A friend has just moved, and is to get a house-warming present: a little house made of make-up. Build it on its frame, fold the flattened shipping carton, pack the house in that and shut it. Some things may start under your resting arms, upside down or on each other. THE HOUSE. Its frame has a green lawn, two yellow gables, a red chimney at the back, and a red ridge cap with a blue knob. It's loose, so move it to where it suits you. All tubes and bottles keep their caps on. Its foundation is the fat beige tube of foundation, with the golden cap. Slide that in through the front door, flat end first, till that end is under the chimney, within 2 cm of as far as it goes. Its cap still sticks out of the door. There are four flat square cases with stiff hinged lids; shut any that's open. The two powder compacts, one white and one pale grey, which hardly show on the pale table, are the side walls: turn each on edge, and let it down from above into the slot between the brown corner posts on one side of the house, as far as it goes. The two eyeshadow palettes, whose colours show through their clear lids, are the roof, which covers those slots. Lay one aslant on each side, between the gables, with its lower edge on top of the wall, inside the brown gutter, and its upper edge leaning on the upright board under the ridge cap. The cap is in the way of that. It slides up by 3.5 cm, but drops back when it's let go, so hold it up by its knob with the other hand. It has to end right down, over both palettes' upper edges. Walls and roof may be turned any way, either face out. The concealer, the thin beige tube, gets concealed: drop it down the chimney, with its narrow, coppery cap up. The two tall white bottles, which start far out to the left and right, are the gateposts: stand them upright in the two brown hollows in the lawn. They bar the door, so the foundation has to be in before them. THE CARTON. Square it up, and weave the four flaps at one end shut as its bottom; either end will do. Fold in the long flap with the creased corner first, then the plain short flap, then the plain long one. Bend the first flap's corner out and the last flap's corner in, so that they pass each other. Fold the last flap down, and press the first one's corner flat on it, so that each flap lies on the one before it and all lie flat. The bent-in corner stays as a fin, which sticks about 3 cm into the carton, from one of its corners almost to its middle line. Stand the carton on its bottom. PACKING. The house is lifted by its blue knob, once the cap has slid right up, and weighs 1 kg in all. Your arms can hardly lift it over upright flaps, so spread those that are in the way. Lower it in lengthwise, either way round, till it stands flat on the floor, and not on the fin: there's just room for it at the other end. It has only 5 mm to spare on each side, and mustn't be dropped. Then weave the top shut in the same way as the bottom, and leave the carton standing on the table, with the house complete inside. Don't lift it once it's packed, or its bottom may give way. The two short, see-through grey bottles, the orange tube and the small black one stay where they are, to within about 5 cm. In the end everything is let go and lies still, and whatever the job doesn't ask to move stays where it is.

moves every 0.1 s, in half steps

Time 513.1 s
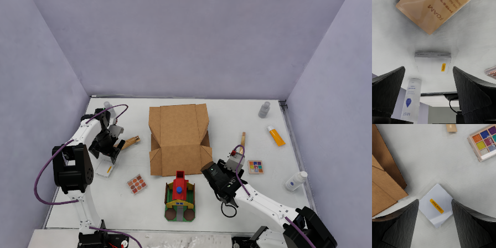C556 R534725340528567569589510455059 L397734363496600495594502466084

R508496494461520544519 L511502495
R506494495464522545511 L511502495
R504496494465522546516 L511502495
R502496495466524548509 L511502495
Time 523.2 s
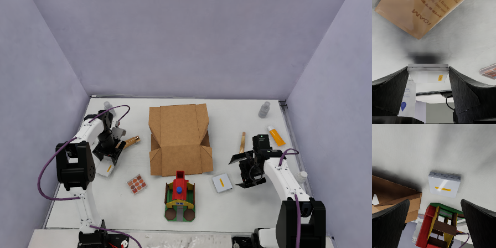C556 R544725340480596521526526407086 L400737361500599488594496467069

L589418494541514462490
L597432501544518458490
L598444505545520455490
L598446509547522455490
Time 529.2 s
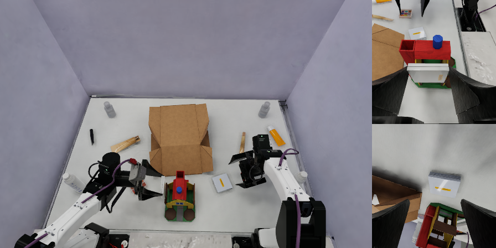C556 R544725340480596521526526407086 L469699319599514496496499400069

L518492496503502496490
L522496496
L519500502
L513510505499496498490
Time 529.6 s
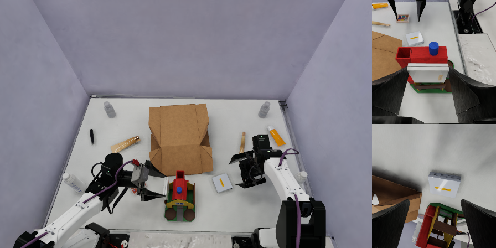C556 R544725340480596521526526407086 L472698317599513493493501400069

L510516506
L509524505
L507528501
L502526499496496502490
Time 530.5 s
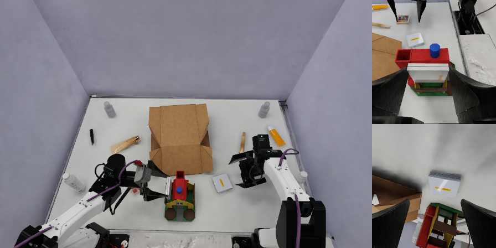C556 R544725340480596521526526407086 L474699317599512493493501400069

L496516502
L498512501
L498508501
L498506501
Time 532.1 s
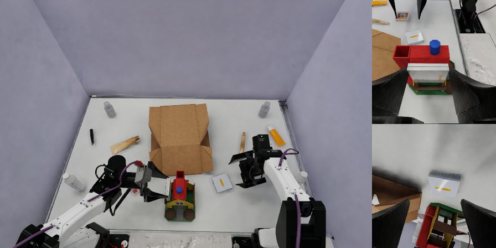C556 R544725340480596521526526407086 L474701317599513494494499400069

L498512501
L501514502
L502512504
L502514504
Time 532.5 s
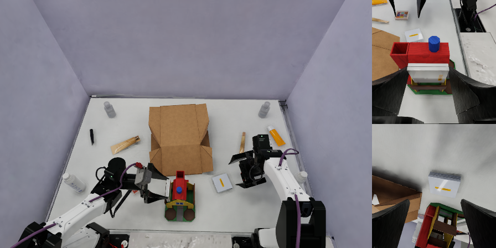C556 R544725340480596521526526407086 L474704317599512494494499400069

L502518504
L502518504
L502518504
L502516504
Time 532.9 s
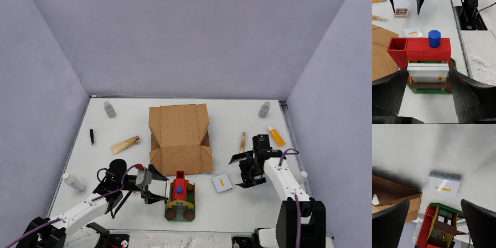C556 R544725340480596521526526407086 L474707317599512494494498400069

L502516504
L502516504
L502518504
L501518502
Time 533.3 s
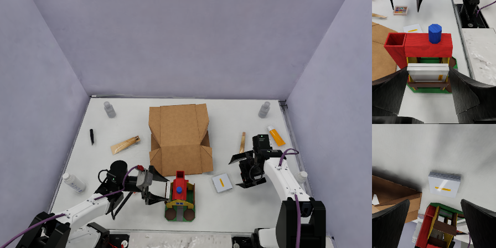C556 R544725340480596521526526407086 L474710317599512494494498400069

L501516502
L502516504
L502516504
L502516504
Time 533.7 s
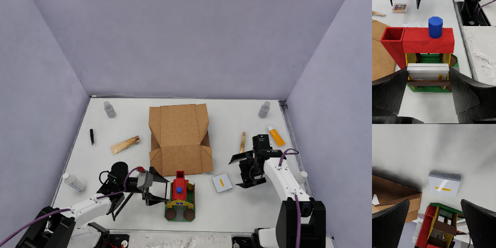C556 R544725340480596521526526407086 L474712317599512494495499400069

L501516502
L502514504
L502516504
L502512504
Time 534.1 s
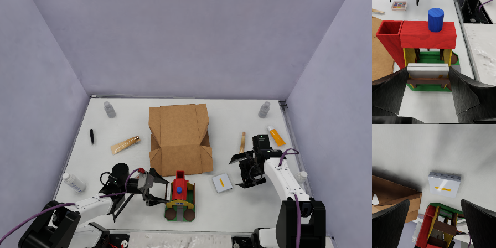C556 R544725340480596521526526407086 L474716317599512494495498400069

L502506504
L502498504
hold
hold
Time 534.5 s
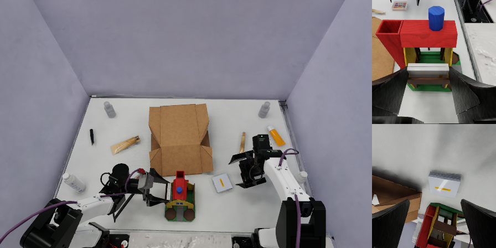C556 R544725340480596521526526407086 L474716317599512495495499400069

hold
L501500502500500500519
L500500500500500500519
L500500500500500500518
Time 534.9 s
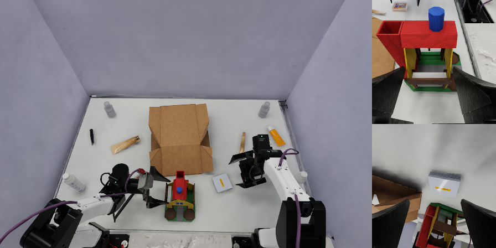C556 R544725340480596521526526407086 L474716317599511495495500400085

hold
hold
hold
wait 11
R492520497491498500500 L479482502
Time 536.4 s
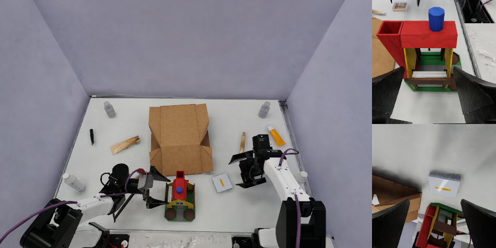C556 R544725340480596521526526407086 L474716317599512495495499400086

R483540493482496500500 L456460506499498503500
R481544494479496499500 L455452504
R479556493475496499500 L453456514501492506500
R475556495475494499500 L460480518493486517500
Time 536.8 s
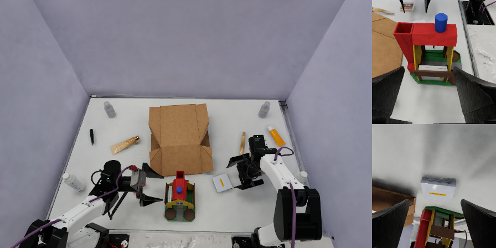C556 R542732338479597511528516406086 L467710319599513500501499400086

R476556496475496499500 L457510526484474526500
R479556497477496498500 L460520531485468532500
R483550497479498499500 L460528536486464536500
R485544501484498499500 L457530539487462538500
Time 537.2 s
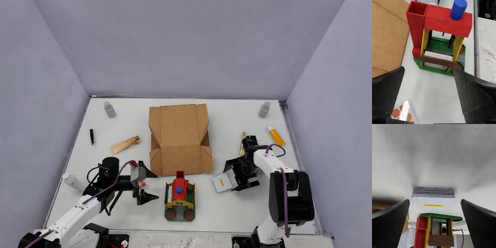C556 R540740337480598498531504405086 L462714323595528512516490402086

R488530504488500499500 L453528541491462540500
R488518504493500499500 L451524540494464541500
R490506503 L448520539497464544500
R491504504 L445518538498466546500
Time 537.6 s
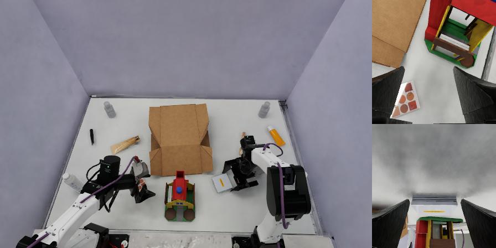C556 R539742337480598495532501405086 L456719327584548525535487407086

R492504502 L442516536499468547500
R491504500 L438514533499470547500
R491506500 L438514528500474549500
R493506499 L438516524498476550500
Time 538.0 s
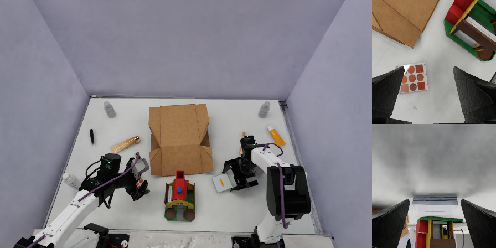C556 R539742337480598495532502405086 L447723330567566535552493415086

R493506499 L439514521498478550500
R493506499 L444508519498482546500
R493506499 L452502520500486540500
R493506499 L466494517503492528500
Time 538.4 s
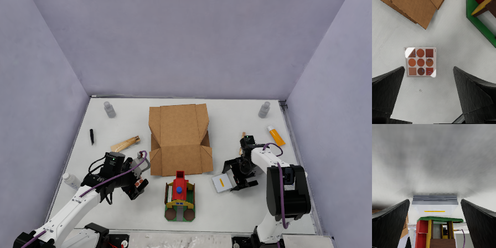C556 R539742337480598495531501405086 L440726331548580537560501420086

R493506499 L473492518504494522500
R496504500 L478488515504496518500
L482486518504498518500
L485486519504498518500
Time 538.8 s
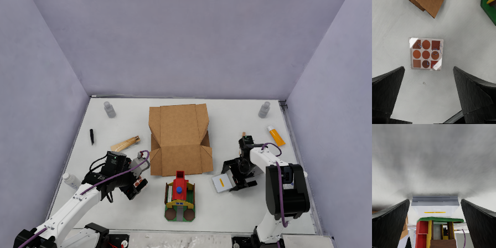C556 R538743337480598494531500405086 L436728331539585537563505423086

L485486519506498517500
L484486517506498517500
L488484517506500513500
L495482518506502508500
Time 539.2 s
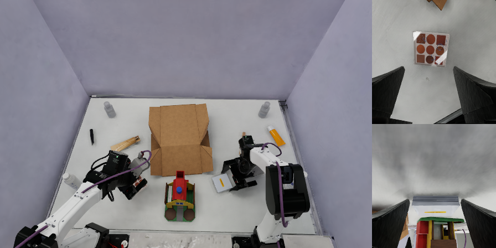C556 R538743337480598494531500405086 L433728331531587537565509424086

L502482517506502504500
L504480518508504503500
L506480517507504501500
L507480519509504500500
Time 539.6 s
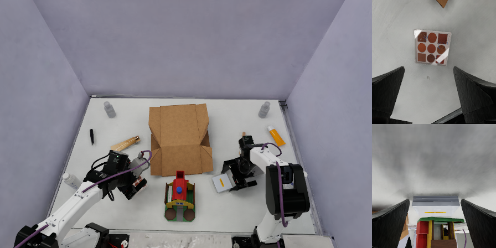C556 R538743337480598494531500405086 L432729331530588537565509425086

L507480519509504500500
L507480519509504500500
L509480518509504500500
L509480518508504498500
L509480518508504498500
L509480518508504498500
L509480518508504498500
L509480518508504498500
L509480518508504498500
L508482516506504499500
L506486513504504500500
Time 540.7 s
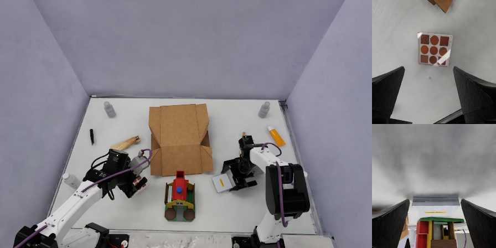C556 R538743337480598494531500405086 L433726333530587539565511424086

L503494505
hold
hold
hold
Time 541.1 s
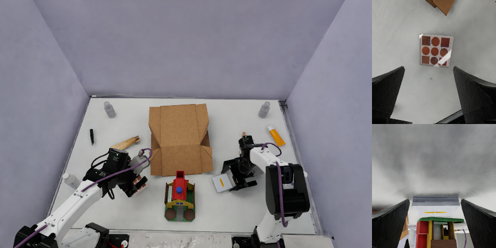C556 R538743337480598494531500405086 L433726333531587539564512424086

R500500500500500500460
R500500500500500500460
R500500500500500500460
R500500500500500500460
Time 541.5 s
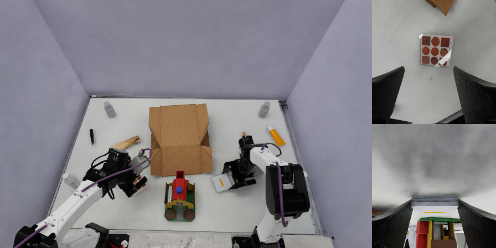C556 R538743337480598494531500405072 L433726333531587539564512424086

R500500500500500500460
R500500500500500500460
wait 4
R507466501503498501490
R513432505
R504418503513484509490
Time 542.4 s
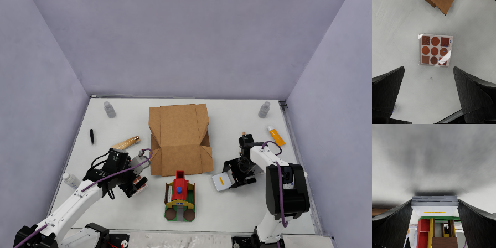C556 R538740339480598494532501405072 L433726333531587539564512424086

R490416494522472513490
R482432482528462520490
R473446478529456523490
R470460475529454523490
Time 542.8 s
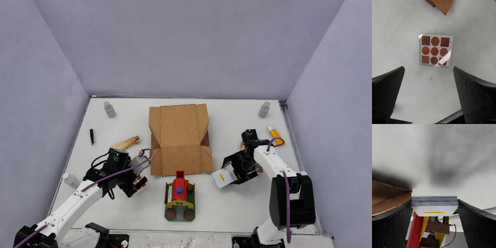C556 R536730340474596504545516412072 L433726333531587539564512424086

R468468471529452523490
R467470474532452524490
R463468480537450524490
R462468481539450525490
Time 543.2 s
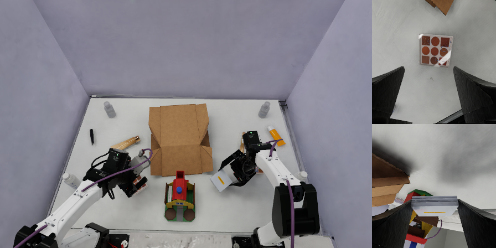C556 R533726337465593510559530425072 L433726333531587539564512424086

R462466483541450524490
R462466483543450523490
R463466485545450523490
R462466483545450523490
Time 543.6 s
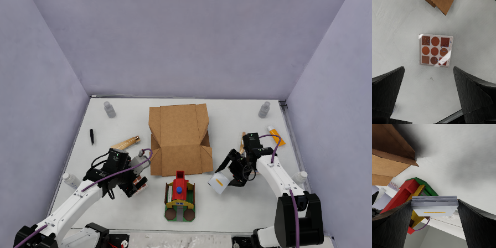C556 R528722336455588517570546445072 L433726333531587539564512424086

R462466483546450522490
R465466484546450522490
R465466484548450521490
R465464484548450521490
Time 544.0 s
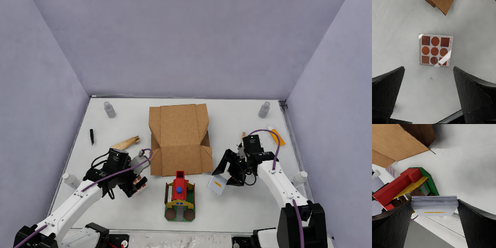C556 R525719334446582521575558466072 L433726333531587539564512424086

R464466482550450520490
R464464482551452522490
R466464481551452522490
R467464483553452521490
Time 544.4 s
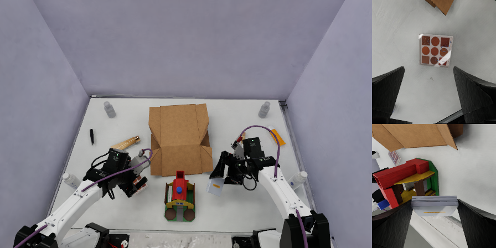C556 R521714332436573525574567496072 L433726333531587539564512424086

R465464484553452521490
R466464481554452520490
R466464481554452520490
R468462480556454519490
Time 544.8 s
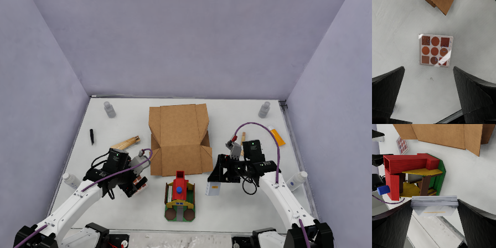C556 R517710330428564526569568524072 L433726333531587539564512424086

R468462480556454519490
R470464479556454519490
R470464479557454521490
R470464479559454520490
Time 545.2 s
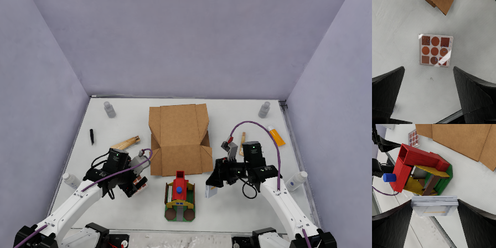C556 R514706327420555525559564549072 L433726333531587539564512424086

R469464478559456520490
R469462478561456519490
R471460477561456519490
R473460478561458519490
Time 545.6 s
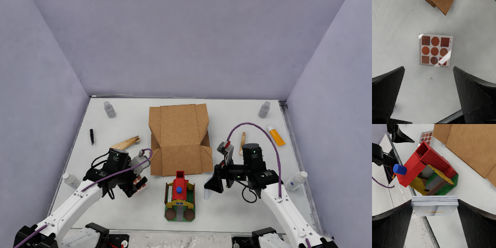C556 R510702325414545522546553572072 L433726333531587539564512424086

R473462478561458519490
R474464475561458519490
R473464473561458519490
R475464472562458521490
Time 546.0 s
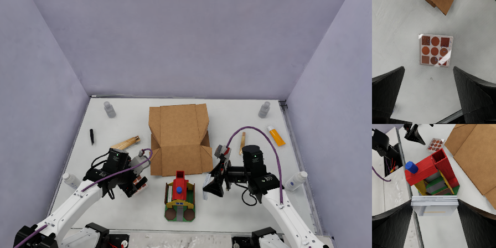C556 R507698322408536517531536588072 L433726333531587539564512424086

R474464470562458521490
R474464470562460521490
R474466470563460520490
R474482475551468517490
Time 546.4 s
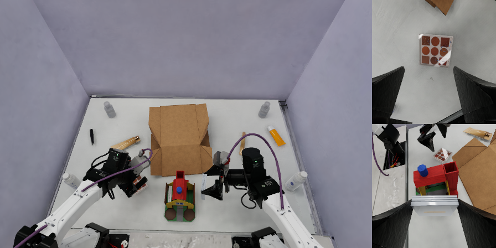C556 R505695319405528511517518597072 L433726333531587539564512424086

R475496481538476514490
R478506487526482512490
R480508492521486510490
R484506495518488509490
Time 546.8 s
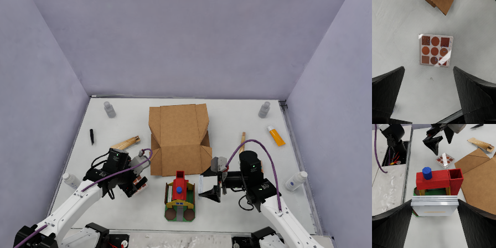C556 R501695318403524506508507599072 L433726333531587539564512424086

R484510495515490508490
R485512492514492506490
R486510494512492507490
R492506497512496505490
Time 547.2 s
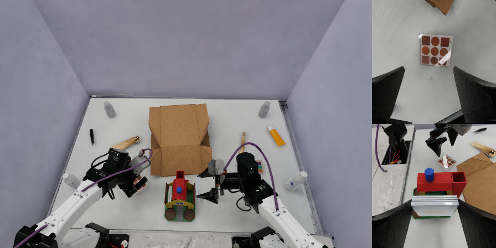C556 R499697317403522504505503600072 L433726333531587539564512424086

R496504500509498505490
R499504498507498505490
R499504498506498504490
R499504498506498504490
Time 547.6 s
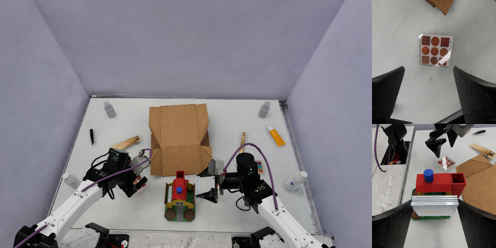C556 R499697317402521504504502600072 L433726333531587539564512424086

R501504497
R501504497504498504490
R501504497
R501504497
R501506497
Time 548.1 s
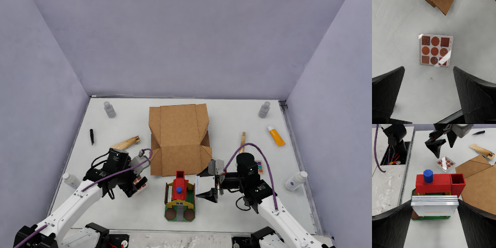C556 R499697317402521504504501600072 L433726333531587539564512424086

R500506496
R500504496
hold
hold
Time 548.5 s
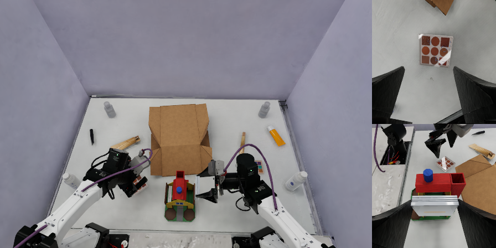C556 R499697317402521504505501600072 L433726333531587539564512424086

hold
hold
R500500496
hold
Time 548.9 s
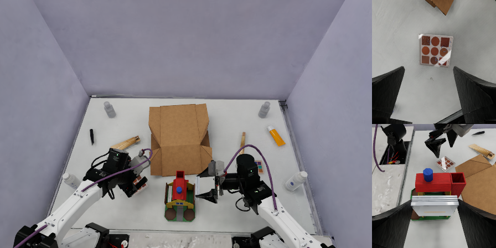C556 R499698317402520504504500600072 L433726333531587539564512424086

R501498497
R501496497
hold
hold
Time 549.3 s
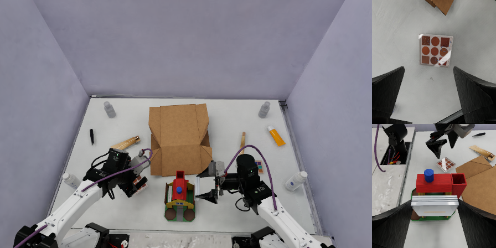C556 R499697317402519503503500600072 L433726333531587539564512424086

hold
R491504500501500497490
R479510499500500496490
R480510501
R477514507499504494490
R480516514501508493490
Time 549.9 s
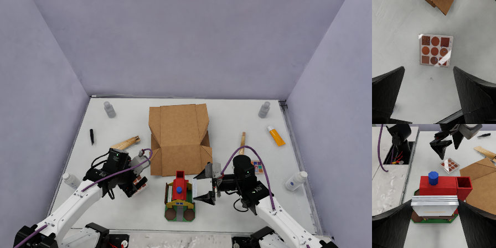C556 R496698315402520500500500600072 L433726333531587539564512424086

R480516514501508493490
R483514515501508493490
R488514517502508495490
R490518516502508495490
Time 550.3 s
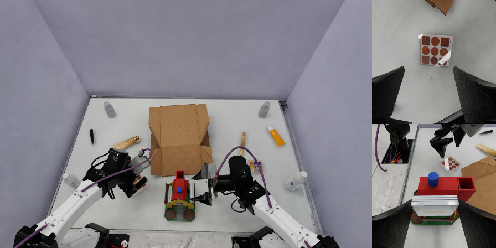C556 R493700315402522500500501600072 L433726333531587539564512424086

R489518514503508496490
R491518513501508497490
R495514512501506497490
R497508513501506497490
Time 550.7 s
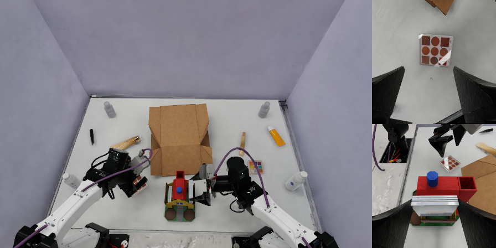C556 R492702315403523501501501600072 L433726333531587539564512424086

R497506513501506497490
R497504513501506497490
R497506513501506497490
R499506512501506497490
